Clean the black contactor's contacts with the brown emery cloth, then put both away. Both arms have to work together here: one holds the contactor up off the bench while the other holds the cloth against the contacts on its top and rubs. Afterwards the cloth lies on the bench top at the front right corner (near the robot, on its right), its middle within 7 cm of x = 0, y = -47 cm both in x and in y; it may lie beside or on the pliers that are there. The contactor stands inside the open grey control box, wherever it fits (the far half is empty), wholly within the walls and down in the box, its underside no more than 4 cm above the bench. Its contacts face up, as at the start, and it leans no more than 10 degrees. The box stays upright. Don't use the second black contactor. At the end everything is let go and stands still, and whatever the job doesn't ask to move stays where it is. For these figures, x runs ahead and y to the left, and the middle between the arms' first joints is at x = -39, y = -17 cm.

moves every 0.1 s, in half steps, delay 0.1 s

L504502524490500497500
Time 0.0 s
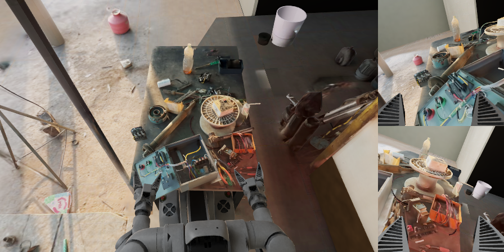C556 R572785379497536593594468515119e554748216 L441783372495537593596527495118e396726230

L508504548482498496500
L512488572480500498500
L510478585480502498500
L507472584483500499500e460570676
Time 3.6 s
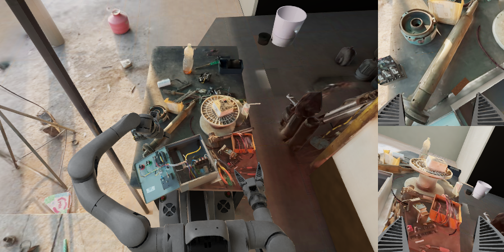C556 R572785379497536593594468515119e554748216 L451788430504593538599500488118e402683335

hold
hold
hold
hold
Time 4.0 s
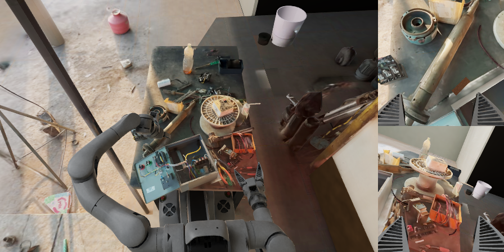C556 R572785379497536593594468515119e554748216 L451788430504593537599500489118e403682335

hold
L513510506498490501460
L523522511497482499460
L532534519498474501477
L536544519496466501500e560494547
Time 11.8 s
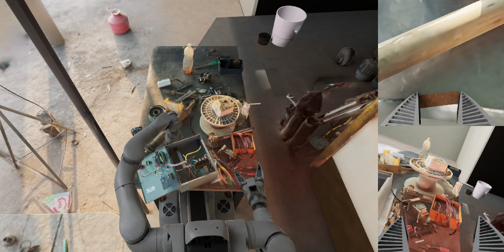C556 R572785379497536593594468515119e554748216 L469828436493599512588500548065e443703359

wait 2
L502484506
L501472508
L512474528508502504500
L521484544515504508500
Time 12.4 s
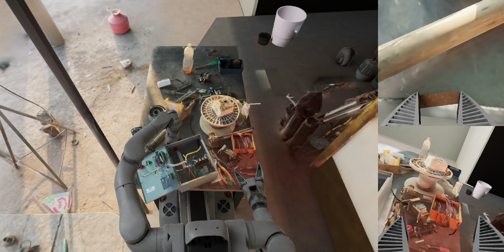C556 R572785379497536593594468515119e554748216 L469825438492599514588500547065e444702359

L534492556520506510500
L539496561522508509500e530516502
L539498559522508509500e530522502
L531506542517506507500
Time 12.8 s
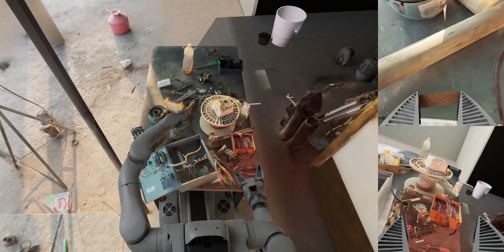C556 R572785379497536593594468515119e554748216 L476823450487595529591500542065e450703360

L527504535513504506500
L519502532510504505500
L517504526510504505500
L513504521508502504500
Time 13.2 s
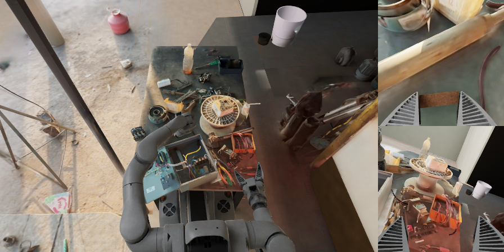C556 R572785379497536593594468515119e554748216 L481824457485592537592500539065e456706360

L510502518508500504500
L507502515506502504500
L504502507
L501506504
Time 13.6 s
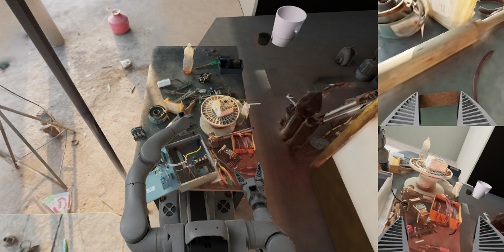C556 R572785379497536593594468515119e554748216 L483824459483590541592500538065e459707360

L497510503
L498512501
L498512501
L498512501
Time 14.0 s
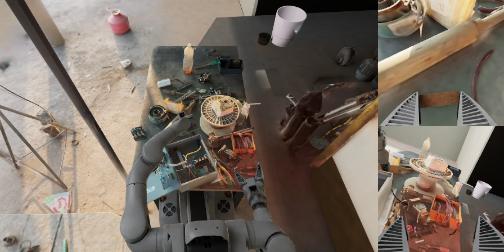C556 R572785379497536593594468515119e554748216 L483826460483590541592500538065e461708359

L498508501
L497504499
hold
hold
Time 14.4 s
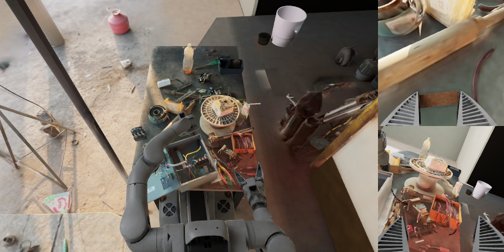C556 R572785379497536593594468515119e554748216 L483827460484590540593500538065e461709359

L494500502
L496500501
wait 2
R494500506497492505500 L498500501502498499515
R490498514494484508500 L498500501502498499515
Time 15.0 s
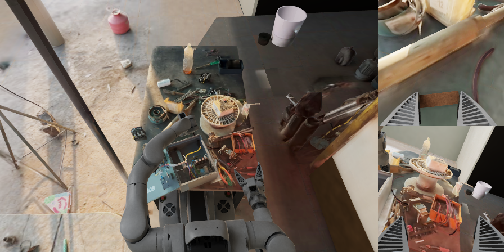C556 R571786379494537593594470518119e556752218 L483827460483590541592500538071e461709359

R487492523494476513500 L498500501500500500508
R481488530493470517500
R479488532491470518500e578604598 L504472492
R480488534491470518500e588592605 L508442487
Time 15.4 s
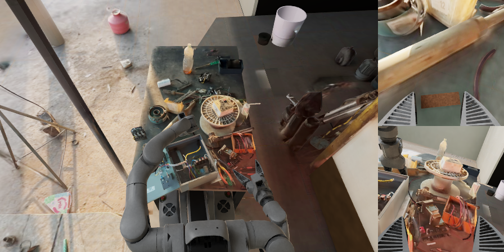C556 R568786382473542587591482537119e564765229 L483826459483590541593501538078e459707359

R487490525497482510500 L504452494
R493490522498486507460 L503448495
R486496515495482510460 L502436487
R490496520493480511478 L504422486
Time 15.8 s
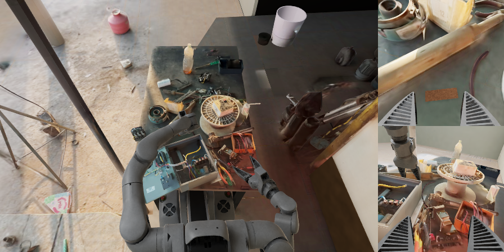C556 R565785386458542580586491550074e576776243 L484815456483590541593501537078e454700360

R494496515498488507500 L500450494
R492496520497490505500 L475458496
R482496521494484508500 L455458486
R481496525492482509500 L447450486
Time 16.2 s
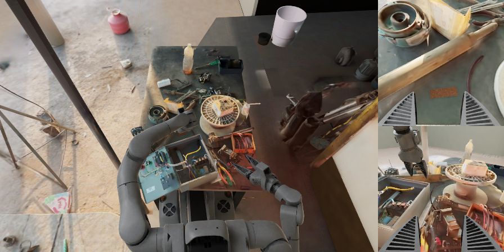C556 R562785389447542574581498559075e583780254 L480806454483590541593501537078e447693358

R470498536492494501500 L437466490499498498527
R454500545492502494500 L427484491499498498527
R445498548491504492500 L425494490499498498515
R470496531496504495500 L456496496
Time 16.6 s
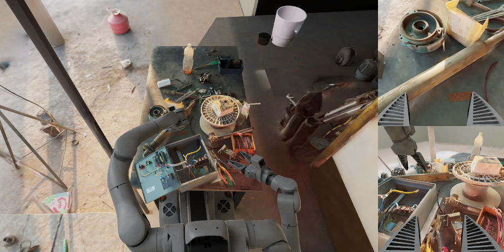C556 R553787396446548569580502560075e589782268 L466802451483590540592500538104e436687356

R471494533496504495500 L456496496
R455504541492504494500e507506578 L442496492499502498500
R447498550493504492500e509504594 L425496491e455482479
R469492532498502494500 L454496495e479482488
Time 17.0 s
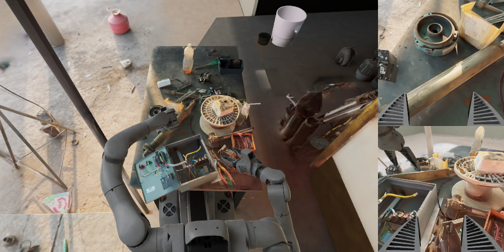C556 R545788403450553568581502558075e591783280 L455802450483590540592500538105e429685353

R470496531496504495500 L459492497
R456506538490506495500 L447492493499500496500
R447510550486508490500e590440624 L427496491
R465508541488508489500e578444605 L456496494
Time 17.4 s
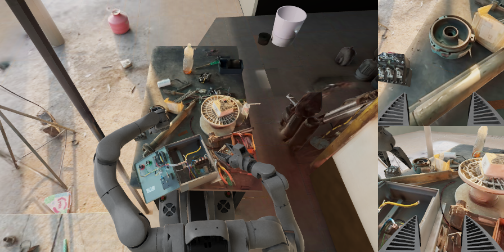C556 R537788408450555567582503558075e597781292 L444802449484591539592500538105e423683350

R464506548487508487500e548448623 L458496493
R459504558487510486500e516454634 L442496492
R451500567489510487500e484462639 L427496491497500499500
R471490556494508489500e493466597 L458496493
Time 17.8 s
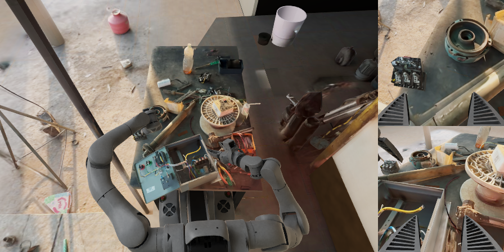C556 R527792413456564563584504555075e602775309 L433802447484591538593500538105e417683346

R471482556497508492500e490466588 L454496496
R460490556494508494500 L439498495
R450492557494506494500 L423496492
R466484543e494466557 L454496495
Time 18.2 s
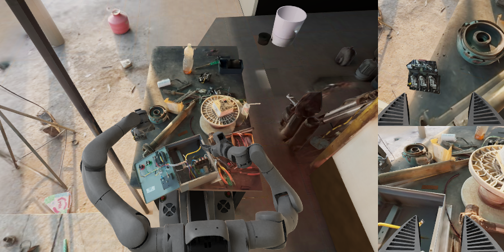C556 R519793423463570561586501551075e598769326 L422801446484591538593500538105e413683344

R462484538497504499500e504456556 L470510504
R459494548492506496500 L470528510
R452490558492508494500 L461540509
R476478546499506496500e519424561 L480526503
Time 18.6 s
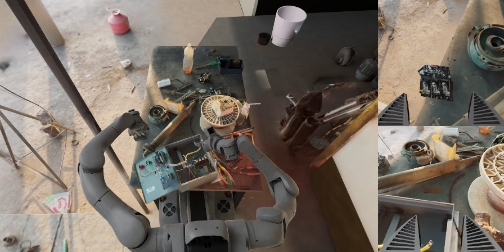C556 R508796427465575556587503550075e595760338 L414805448484591539592500538105e412684343

R481468557503508497500 L493526504
R460490550494506496500 L498532511
R441492551492506494500e448430570 L498540511
R464476544 L500526506
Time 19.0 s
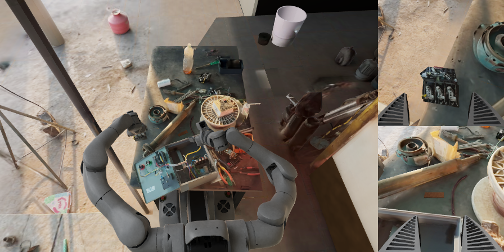C556 R502797436471579554589501546075e592748349 L412810450484591539592500539105e413687345

R465474539500504500500 L503512501
R460496532495504497500 L504502501
R458502525492502496500e457452536 L504502499
R465494522e469448532
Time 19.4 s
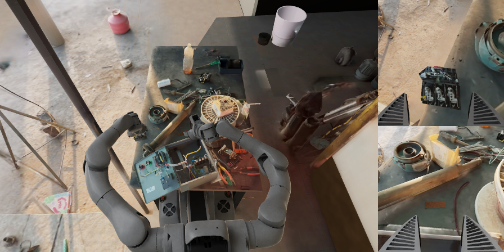C556 R495796441474582552590500544075e584741356 L412812450484591538592500538105e414689347

R474480530500502500500
R481490519
R482498508497500499500
R485502507e488464515
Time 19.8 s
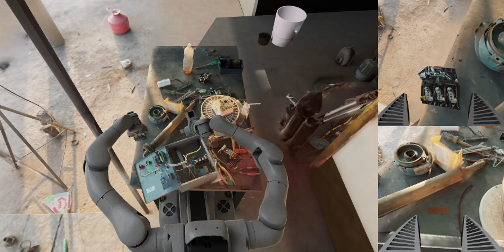C556 R491794446475582552591500542075e579735360 L413812450484591538592500538105e414689347

R485500507497500499500e492458515
R489484518
R490488514500502500500
R489500506
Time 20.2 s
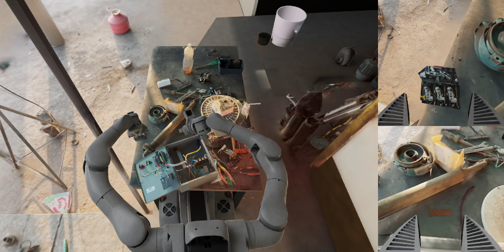C556 R489794447476583551591500542075e577730362 L413812450484591538592500538105e414689347

R489502504497500499500e491470510
R492502501e497466510
R493484511
R496490506
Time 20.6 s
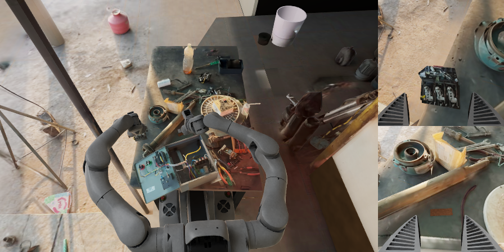C556 R488795448477583550591500542075e576727363 L413812450484591538592500538105e414689347

hold
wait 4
R495526510499500498500
R493552522497498497500
R492568526495496497500
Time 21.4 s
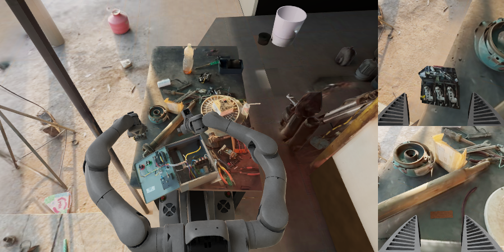C556 R486799451477584550591500542075e573727363 L413812450484591538592500538105e414689347

R491572522494494496500
R492560515497496497500
R490554514497498497500
R491558518
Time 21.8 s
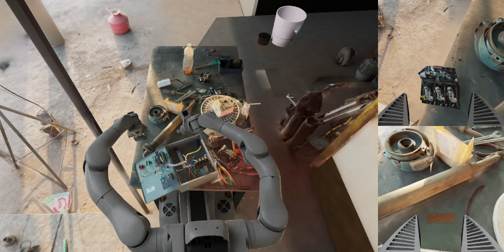C556 R485811455477585547590500545075e564729363 L413812450484591538592500538105e414689347

R492540509497498499500
R493534504
R497534510
R496536508
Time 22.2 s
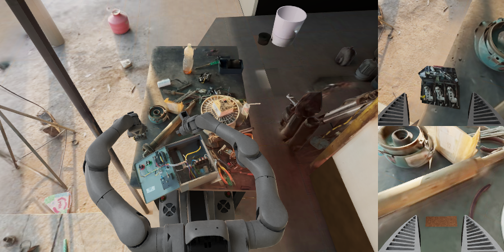C556 R483818458477586546589500545075e558731362 L413812450484591538592500538105e414689347

R497524505
R497520503
R499520504
R499518503
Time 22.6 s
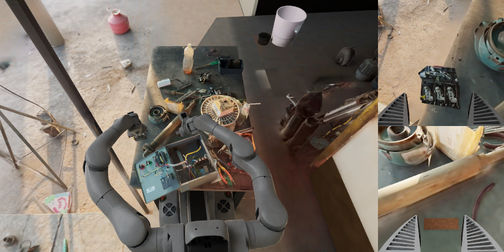C556 R483822459476586545589500545075e554732361 L413812450484591538592500538105e414689347

R499516503
R499516503
R499516503
R501516502
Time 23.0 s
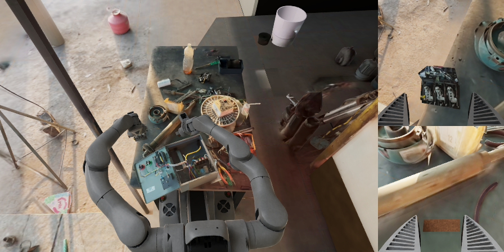C556 R482824460476586545589500545075e551733360 L413812450484591538592500538105e414689347

R501512502
R502508499
R502506499
R502506499
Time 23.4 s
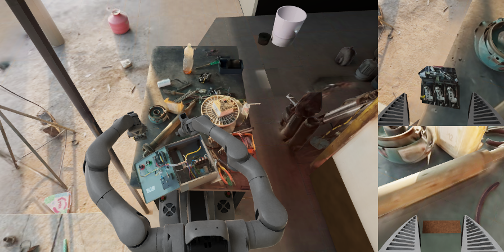C556 R482825460476586545589501545075e549733359 L413812450484591538592500538105e414689347

R504506499
R503506497
R502504499
hold
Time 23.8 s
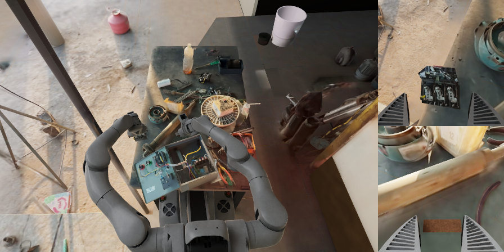C556 R482825460477586545589500545075e549733359 L413812450484591538592500538105e414689347

hold
hold
hold
R499502498 L501518502
R501506497 L501538502
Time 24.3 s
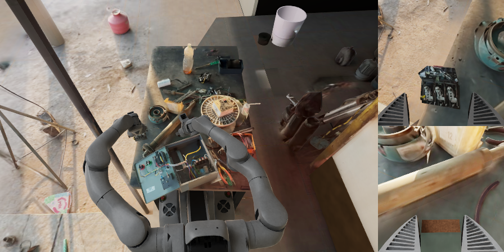C556 R482826460477586545589500545075e549734359 L413813450485591538593500538105e414690347

R502506499 L499544504
R504506501 L499540503500502500500
R503504501 L499532503
R503502501 L496520501
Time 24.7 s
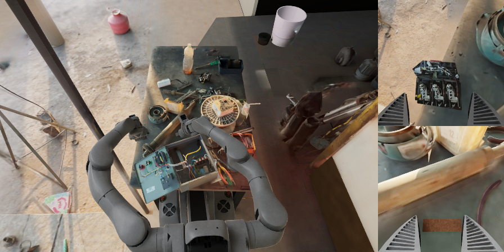C556 R482827459477586545589500546075e549734359 L413821450486591538593499537105e416694349

L497516503
R503502501 L497514503
L497514503
L497512503
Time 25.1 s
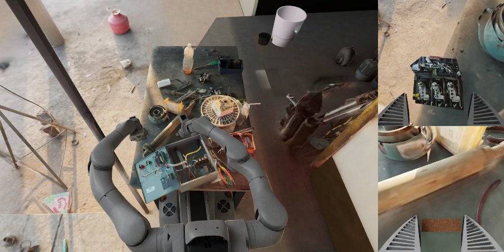C556 R482827460477586545589500545075e549734359 L413824450486591538593499537105e416696349

L497510503
R500502500 L497510505
L497508505
L497504503
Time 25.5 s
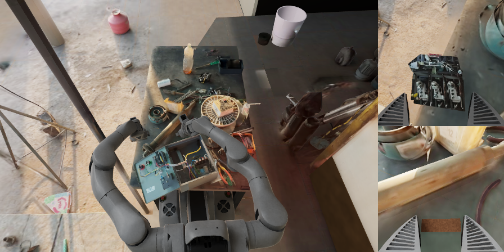C556 R482827460477586545589500545075e549734359 L413826450486591538593499537105e417697350

R500502500 L497500503
L497500503
L497500503
L497500503
L497498503
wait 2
R500502500500498500490 L501500502500500500460
R500502500500498500490 L501500502500500500460
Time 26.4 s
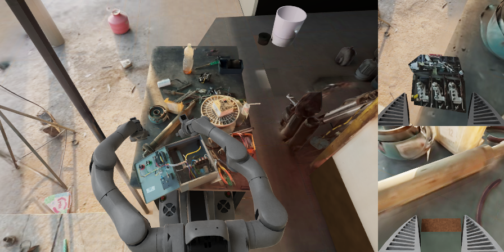C556 R482827460477586546589500545071e549734359 L413826450485591538593499537087e417697350

R500500500500500500494 L500500500500500500460
R500500500 L500500500500500500460
L500500500500500500460
hold
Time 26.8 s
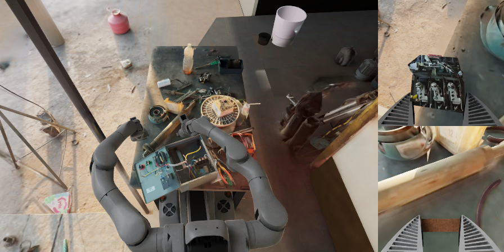C556 R482827460477586546589500545065e549734359 L413826450485591539593499537087e417697350

R500496500 L500498500
R502494499 L500496500
R501486496 L500486500
R504476494 L500478500
R504462492 L501462502
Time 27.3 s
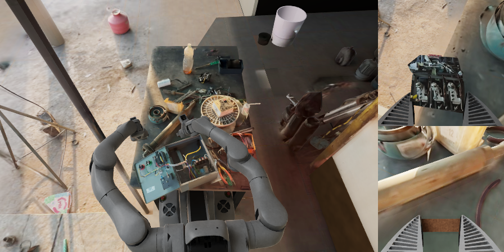C556 R482825459477586546589499546065e551733360 L413825450485591538593500537087e417696350

R508452491 L501454502
R505466496 L503468501
R503484501 L503484503
R500494500 L504494501
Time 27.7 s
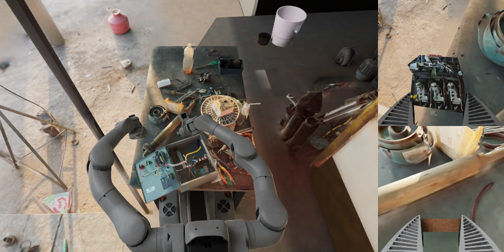C556 R483820458477586546589499546065e556732361 L412820450485591538593500537087e416693349

R498494501 L504494501
R498494501 L503494503
R498494501 L503494503
R497496499 L503496503
L501496502
hold
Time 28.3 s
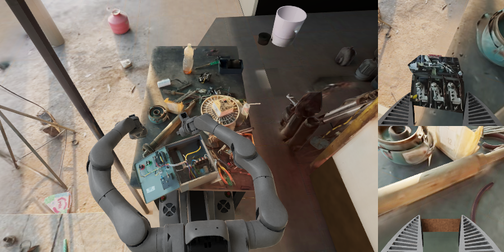C556 R483820458477586545589500546065e556731361 L413819450485591538593500537087e416693348

hold
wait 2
R503482495500496500500 L504476499500510500490
R508464491501490502500 L509450497500520500490
R514440491499486503500 L513424496500532500490
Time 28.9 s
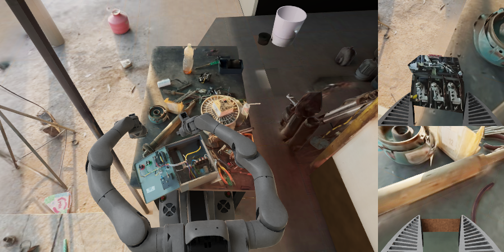C556 R483816456475586545587500549065e560729362 L414814450488591539595499531087e414690347

R519428487499482503500 L513410494500536500490
R518420485501480502500 L518408492500538500490e471456465
R523420486501480502500 L522414490502538499490e474464467
R528422482501480502500 L531438479500538500490
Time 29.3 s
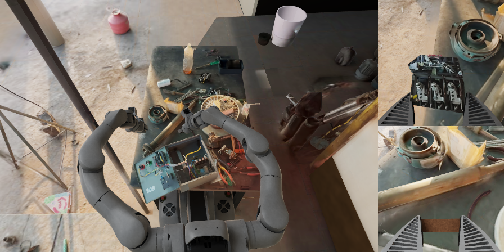C556 R486802452467586539580503560065e570722364 L419797449499591541600499504087e411681341

R532426476501478502500e553470501 L536448475500538500490
R535438471501476502500e556474496 L544462474500538500490
R537454466499476503500 L544474473500536500490
R540456463499474503500 L551486470500538500490
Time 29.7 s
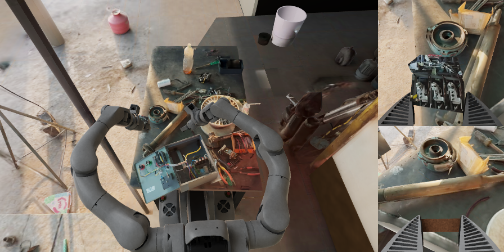C556 R491789446459585532568505573065e581715364 L427789444510591540597500477087e408676337

R544458462499474503500 L554492467500538500490
R543458460499474503500 L559498463497538499490e485504486
R543458460499474503500 L562498464498538501490e486506490
R542456461499474503500 L560508459497538499490
